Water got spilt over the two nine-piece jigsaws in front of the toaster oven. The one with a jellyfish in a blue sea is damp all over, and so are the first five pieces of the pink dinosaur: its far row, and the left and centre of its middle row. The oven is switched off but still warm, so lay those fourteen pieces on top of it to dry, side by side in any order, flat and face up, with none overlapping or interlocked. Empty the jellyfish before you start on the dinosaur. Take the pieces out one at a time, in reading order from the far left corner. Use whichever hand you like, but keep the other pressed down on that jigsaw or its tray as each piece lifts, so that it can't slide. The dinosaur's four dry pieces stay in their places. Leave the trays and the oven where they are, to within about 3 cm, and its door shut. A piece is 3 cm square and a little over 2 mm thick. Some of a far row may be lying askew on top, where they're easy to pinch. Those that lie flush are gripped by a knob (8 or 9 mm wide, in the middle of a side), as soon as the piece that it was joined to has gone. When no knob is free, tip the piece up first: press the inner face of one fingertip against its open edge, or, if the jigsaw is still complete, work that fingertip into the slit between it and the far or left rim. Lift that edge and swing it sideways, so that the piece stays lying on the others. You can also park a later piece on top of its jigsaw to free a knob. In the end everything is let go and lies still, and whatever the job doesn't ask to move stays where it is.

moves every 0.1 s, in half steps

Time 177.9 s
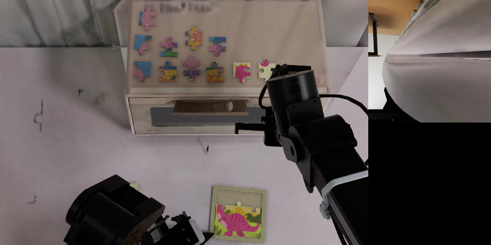C566 R547719353503586550400500507006 L518771317582538542454500589000

R523456557494490500495 L494512498496498504500
R519482563496492500495 L494512498496498504500
R510498544496494500495 L494512498496498504500
R508504548498494500495 L494512498496498504500
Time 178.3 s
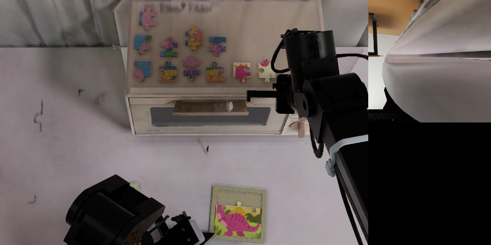C566 R551714363502587549400500504006 L518771317582538542454500589000

R511504563500494500495 L494512498496498504500
R510508548 L494512498496498504500
R505516528 L494512498496498504500
R501522524500496502495 L494512498496498504500
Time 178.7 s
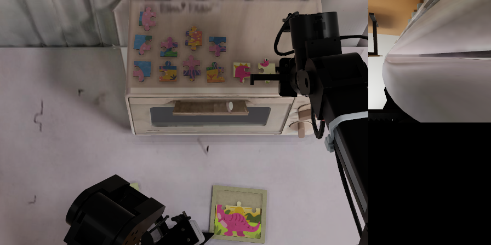C566 R553717371502588548400501502006 L518771317582538542454500589000

R501528520 L494512498496498504500
R499526512 L494512498496498504500
R498516506 L494512498496498504500
R498510502 L494512498496498504500
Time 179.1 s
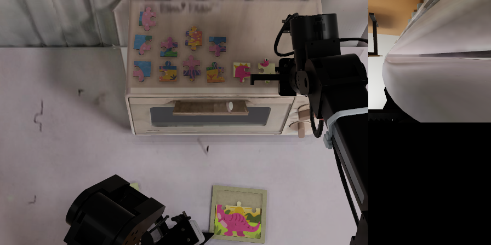C566 R553720373501587549400500502006 L518771317582538542454500589000

R498506502500496500515 L494512498496498504500
R498504502500498500515 L494512498496498504500
R498496502500498500511 L494512498496498504500
R498488500 L494512498496498504500
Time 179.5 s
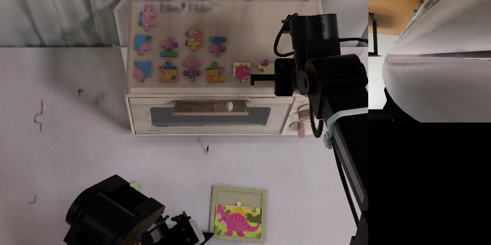C566 R553720373501587549400500501020 L518771317582538542454500589000

R498466500 L494512498496498504500
R498446500 L494512498496498504500
R498458500 L494512498496498504500
R498482498 L494512498496498504500
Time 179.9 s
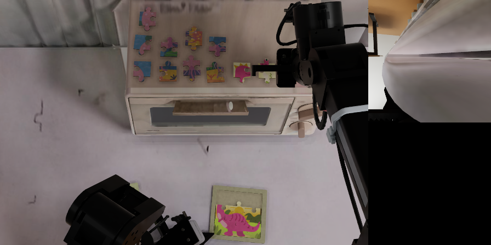C566 R553713373501587549400500501020 L518771317582538542454500589000

L494512498496498504500
L494512498496498504500
L494512498496498504500
L494512498496498504500
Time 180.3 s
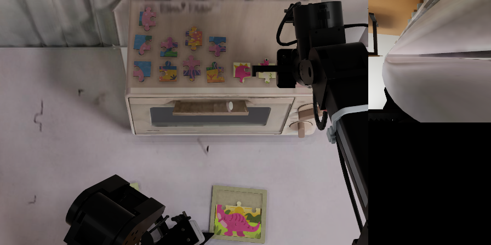C566 R553713373501587549400500501020 L518771317582538542454500589000

L494512498496498504500
L494512498496498504500
L494512498496498504500
R493500472498500500500 L494512498496498504500
R487498441496502500500 L494512498496498504500
